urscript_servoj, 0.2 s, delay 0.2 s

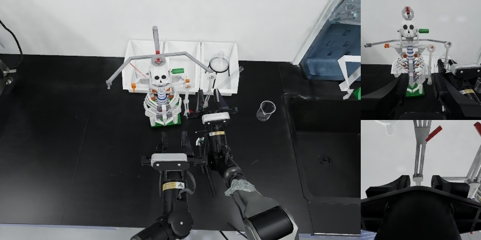R joints 22 137 -93 15 -57 -11, 608 -88 209, 94 17 31, -17 98 -1, 33. L joints -55 108 -79 -81 -57 63, 422 12 270, 100 4 -7, 4 -100 -1, 37. Camera 170 -13 839, 47 2 -88, 4 -100 0
servoj([0.3893, 2.3973, -1.6315, 0.2683, -0.9894, -0.1878]) # right
rq_move(169) # right
servoj([-0.9568, 1.8929, -1.3755, -1.4068, -1.0021, 1.1003]) # left
rq_move(158) # left

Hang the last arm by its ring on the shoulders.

servoj([0.3782, 2.4043, -1.6504, 0.2556, -0.9498, -0.1820]) # right
rq_move(167) # right
